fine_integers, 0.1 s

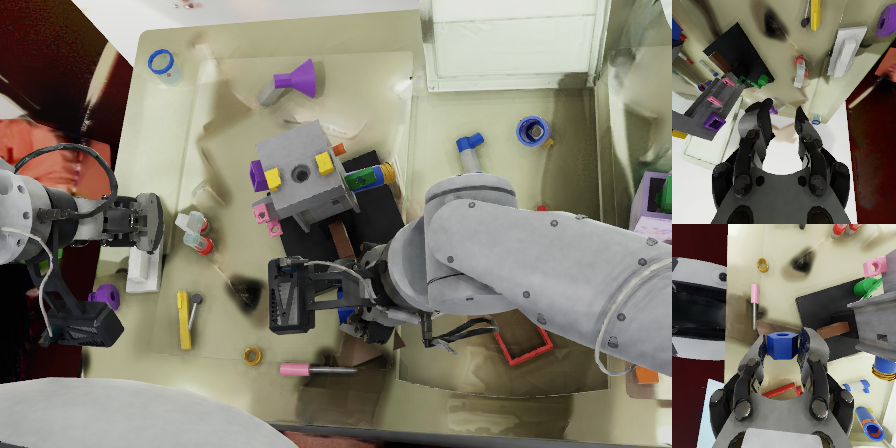R 272 -21 88, -5 60 -80, 99 14 5, 43. L 327 194 177, 29 -22 -93, 1 97 -23, 27. Camera 105 -205 847, 31 25 -92, 11 -97 -23
27170,-2105,8786,-17004,-19963,-6174,4270,32720,19421,17663,-285,28252,-3335,2724

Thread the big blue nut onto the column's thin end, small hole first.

26684,-1344,6358,-17013,-20224,-5653,0,32694,19406,17654,-284,28253,-3319,2735
